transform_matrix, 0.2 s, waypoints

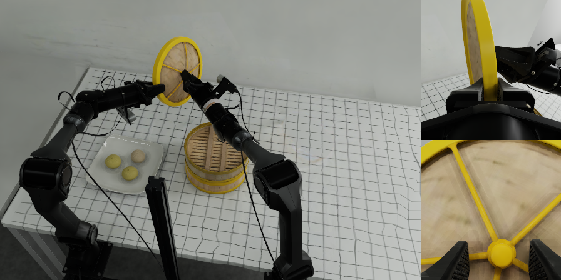R 472 77 344, 74 66 11, 47 -40 -79, 37. L 407 153 343, 68 -71 -19, -66 -70 25, 14. Camera -411 -153 1137, 63 11 -77, 18 -98 0
right matrix: 0.478 0.467 0.744 0.472 -0.637 -0.399 0.660 0.077 0.605 -0.789 0.106 0.344; gripper: 0.037
left matrix: 0.317 -0.664 0.678 0.407 0.042 -0.704 -0.709 0.153 0.948 0.253 -0.195 0.343; gripper: 0.014

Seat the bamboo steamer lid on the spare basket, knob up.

right matrix: 0.479 0.461 0.747 0.475 -0.634 -0.407 0.657 0.076 0.607 -0.788 0.097 0.344; gripper: 0.028
left matrix: 0.318 -0.665 0.676 0.407 0.044 -0.702 -0.711 0.153 0.947 0.256 -0.194 0.343; gripper: 0.000
